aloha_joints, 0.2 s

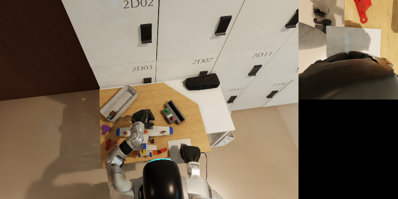R joints 25 -39 33 -38 -58 46 0, 189 -150 48, 16 35 -92, 98 6 20, 0, tips -27 81 126, -24 86 121, -56 43 54. L joints -47 24 -43 -7 -1 67 0, 351 -1 143, -1 -64 -77, 100 -5 2, 14, tips 6 71 129, 1 89 129, 43 42 58. Camera -32 39 1115, 47 -3 -88, -7 -100 0
[-0.817, 0.413, -0.742, -0.116, -0.009, 1.162, 0.004, 0.15, 0.006, 0.071, 0.129, 0.001, 0.089, 0.129, 0.043, 0.042, 0.058, 0.443, -0.682, 0.577, -0.663, -1.009, 0.800, -0.002, 0.00, -0.027, 0.081, 0.126, -0.024, 0.086, 0.121, -0.056, 0.043, 0.054]

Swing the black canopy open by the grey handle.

[-0.824, 0.409, -0.744, -0.113, -0.016, 1.159, -0.007, 0.00, 0.006, 0.071, 0.129, 0.002, 0.090, 0.129, 0.043, 0.042, 0.058, 0.443, -0.682, 0.577, -0.663, -1.009, 0.800, -0.002, 0.00, -0.027, 0.081, 0.126, -0.024, 0.087, 0.121, -0.056, 0.043, 0.054]
